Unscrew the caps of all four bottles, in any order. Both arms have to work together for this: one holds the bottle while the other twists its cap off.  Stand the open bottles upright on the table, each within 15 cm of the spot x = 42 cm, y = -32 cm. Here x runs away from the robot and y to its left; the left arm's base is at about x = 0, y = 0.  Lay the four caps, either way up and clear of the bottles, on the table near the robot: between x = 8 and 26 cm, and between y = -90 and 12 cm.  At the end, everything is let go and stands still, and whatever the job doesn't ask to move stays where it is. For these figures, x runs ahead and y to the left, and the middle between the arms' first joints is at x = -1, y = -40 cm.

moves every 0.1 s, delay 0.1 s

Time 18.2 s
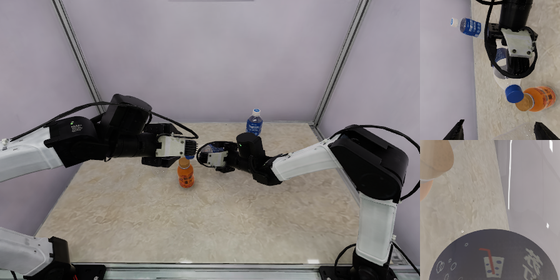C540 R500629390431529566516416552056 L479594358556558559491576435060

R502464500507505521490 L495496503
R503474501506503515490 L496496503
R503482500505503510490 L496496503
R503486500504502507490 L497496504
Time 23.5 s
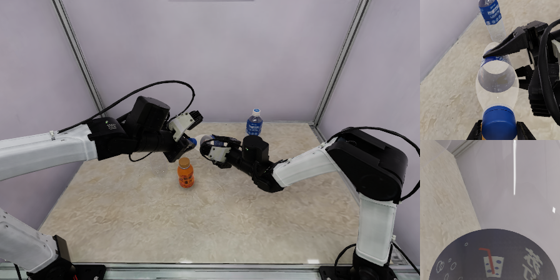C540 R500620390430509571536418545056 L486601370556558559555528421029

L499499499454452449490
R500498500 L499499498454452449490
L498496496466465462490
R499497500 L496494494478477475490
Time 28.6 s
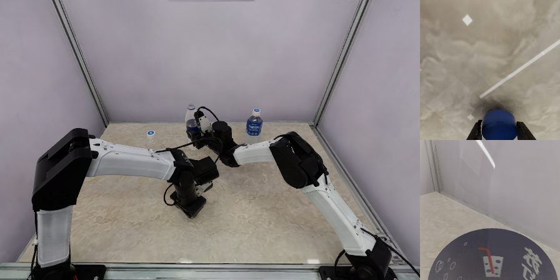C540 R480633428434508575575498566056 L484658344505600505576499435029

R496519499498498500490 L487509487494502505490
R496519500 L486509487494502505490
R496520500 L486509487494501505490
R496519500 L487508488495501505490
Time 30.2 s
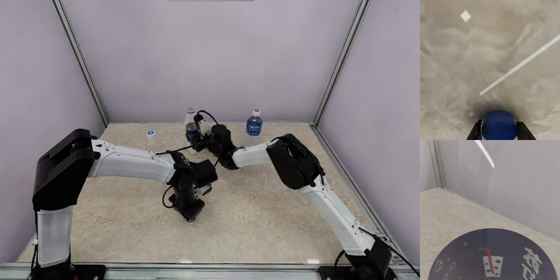C540 R479637428433509574574500567056 L483661342504600502575499434029

L494501495498500503490
L494501495498500503490
L495501495498500503490
L495501496498500503490
L495501496498500502490
L495501496498500502490
L495501496
L495501496
L495501496
L495501496
L495501496
L495501496
L496501496
L496501496
L496501497
L496501497
L496501497
L496501497
L496501497
L496501497
L496501497
R500501500499500500530 L496501497499500502526
R500501500499500500530 L496501498499500502526
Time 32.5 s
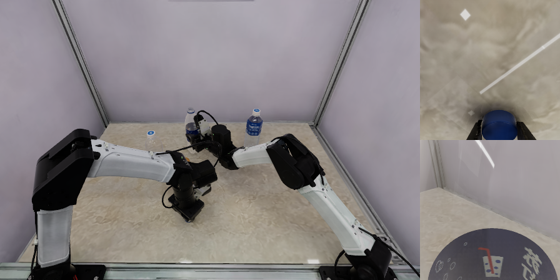C540 R479637428433509574574500567058 L482661341503600501575498434031

R500500500499500500524 L499500499500500501521
L515496512505500495500
R503497497 L520491516507500492500
R506496494 L521486518507500492500
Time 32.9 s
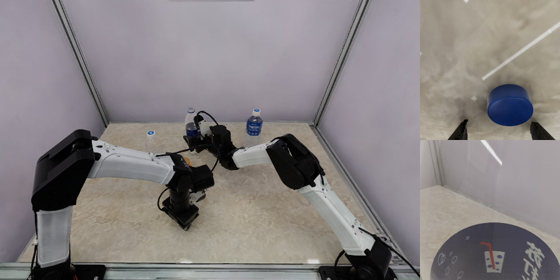C540 R479638428433510574574500567084 L476662337494600494575500434053

R517491484 L522469520508503490500
R526475476502501503500 L523452522509505489500
R541453472503503506500 L523434528514515485500
R550431474506505510500 L522420533518523481500
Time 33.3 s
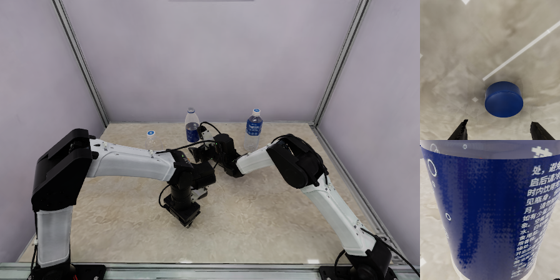C540 R484650422434521572574500567084 L477659337495600494574500433053

R561426479505507512509 L520413539524532479506
R569434483503510512509 L519413546529537478506
R574447484501512510506 L516417551534540481500
R575458482500513509500 L514419552536541483500
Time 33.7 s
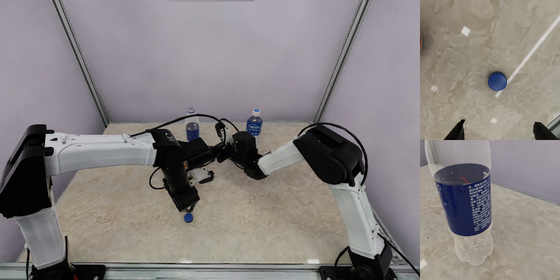C540 R502639412437522575577503564092 L481640341509599504554498416059

R575462483502513508500 L517416554540541485500
R577462486505514508500 L520411556543540484500
R578462495510515505500 L521409556546538486500
R579462502513515503500 L520408555548536487500
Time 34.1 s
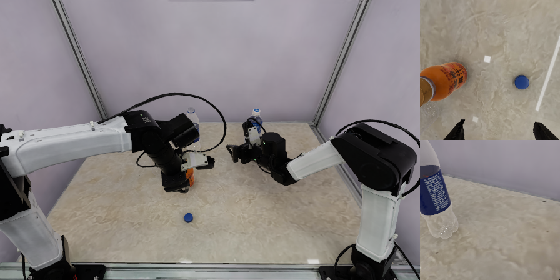C540 R526634405447524581584508553093 L481624349523595519518515403059

R569464507515513501500 L518415551545530489500
R559467508515510498500 L517420547542524490500
R539471506514506498500 L515430540535516490500
R524474503512503497500 L514437535530511489500
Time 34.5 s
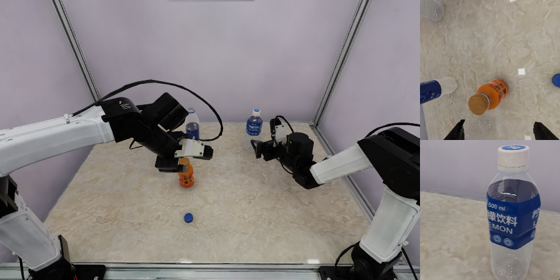C540 R553628406463518591593505537093 L483609358538586535484544411059

R509477501510500499500 L512445530524505488500
R502479500509499499500 L510449527520501487500
R499479500508498500500 L509452525517499487500
R499481500507498500500 L508453523516498486500
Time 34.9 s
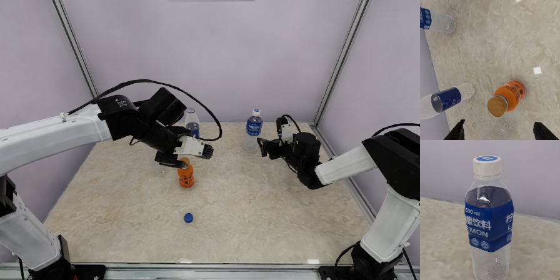C540 R557627406465515593594502535093 L485606360540583539474551418059

R499482500507498500500 L508453523515497486500
R499482500507499500500 L508453523515496486500
R499483500506499500500 L508456521513496486500
R499488500504499500500 L509466516511498488500
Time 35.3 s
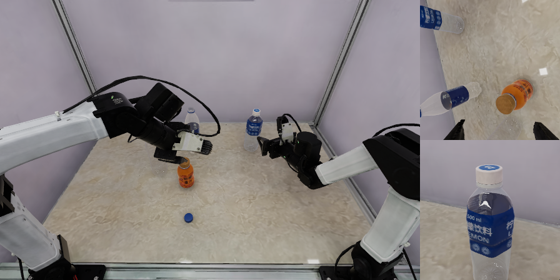C540 R557625406465513593593501536093 L484603362542580542476555420059

R499494500 L509481511507499492500
L509493508504500496500
R500502500 L507500505
R500502500 L505503503
